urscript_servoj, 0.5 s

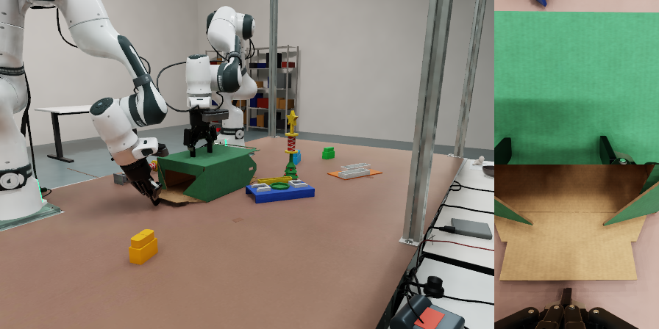R joints 46 11 4 -152 110 165 -147, 264 -219 14, 2 44 -90, 100 -2 1, 0. L joints -42 17 -22 -122 8 137 -70, 251 15 124, 0 1 -100, 0 -100 -1, 89. Camera 1120 -907 397, -57 79 -24, 81 58 0
servoj([0.7971, 0.1987, 0.0695, -2.6587, 1.9120, 2.8711, -2.5693]) # right
rq_move(255) # right
servoj([-0.7270, 0.2881, -0.3853, -2.1310, 0.1482, 2.3841, -1.2177]) # left
rq_move(0) # left

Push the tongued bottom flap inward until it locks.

servoj([0.8053, 0.1974, 0.0900, -2.6475, 1.8934, 2.8849, -2.5124]) # right
rq_move(254) # right
servoj([-0.7368, 0.3260, -0.3714, -2.1316, 0.1586, 2.4094, -1.2219]) # left
